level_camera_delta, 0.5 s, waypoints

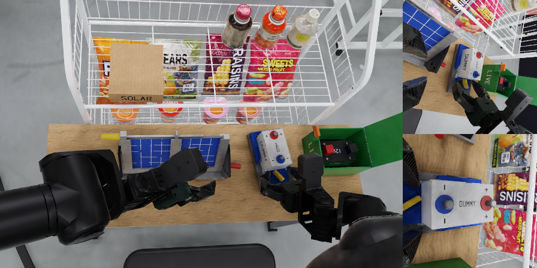R 343 919 215, -11 78 61, 98 0 19, 70. L 128 776 169, 68 67 30, 41 -1 -91, 32. Camera 854, 13 94 32, 99 -14 0

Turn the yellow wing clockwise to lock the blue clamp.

R481500481500500500499 L500500500500500500501
